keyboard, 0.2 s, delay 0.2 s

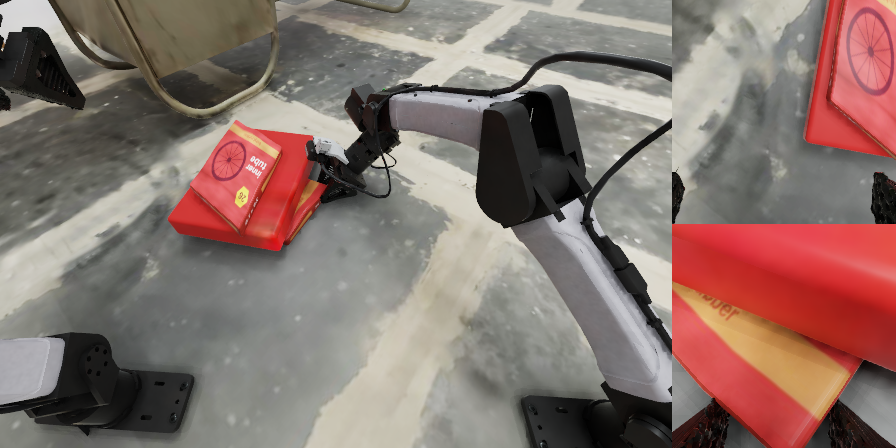R -41 448 429, -70 69 -17, -20 4 98, 51. L -356 158 310, 1 90 44, 100 1 -4, 94. Camera 462, -2 80 60, 100 3 0

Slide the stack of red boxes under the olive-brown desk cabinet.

R> d1 f2 w1 e1 x1
